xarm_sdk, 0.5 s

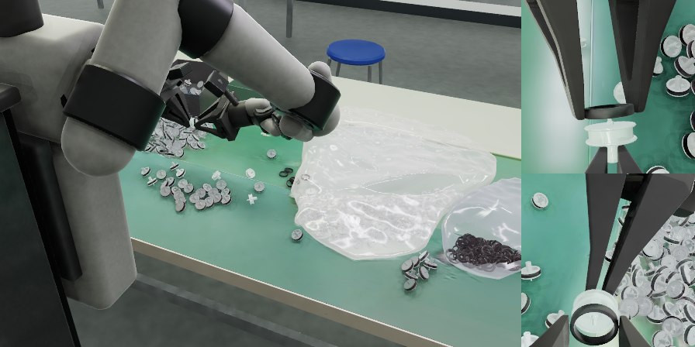R 460 52 136, -7 93 -35, 96 15 22, 24. L 458 88 129, -1 -74 -67, -100 2 -1, 5. Camera -441 -506 692, 76 34 -55, 41 -91 0
right.set_servo_cartesian([460.5, 51.9, 135.8, 147.8, -65.3, 128.8])
right.set_gripper_position(226)
left.set_servo_cartesian([458.5, 88.3, 128.8, -179.4, -47.8, -91.8])
left.set_gripper_position(43)

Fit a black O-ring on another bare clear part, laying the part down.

right.set_servo_cartesian([454.9, 68.4, 130.4, 147.5, -65.6, 129.0])
right.set_gripper_position(132)
left.set_servo_cartesian([459.1, 87.3, 129.6, -179.2, -47.8, -92.1])
left.set_gripper_position(0)
